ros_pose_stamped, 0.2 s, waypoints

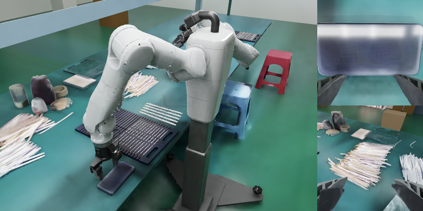R 364 -398 268, 76 31 -57, 41 -91 5, 79. L 194 491 20, -3 0 -100, -1 100 0, 79. Camera -352 1010 803, 43 -73 -53, -86 -51 0
right_pose: {position: {x: 0.3637, y: -0.3982, z: 0.2683}, orientation: {x: -0.865, y: -0.196, z: -0.455, w: 0.077}}
right_gripper: {position: 0.0788}
left_pose: {position: {x: 0.1935, y: 0.4911, z: 0.0203}, orientation: {x: 0.004, y: -1.000, z: -0.002, w: 0.015}}
left_gripper: {position: 0.0788}

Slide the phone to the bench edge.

left_pose: {position: {x: 0.1767, y: 0.4898, z: 0.0205}, orientation: {x: 0.003, y: -1.000, z: -0.002, w: 0.018}}
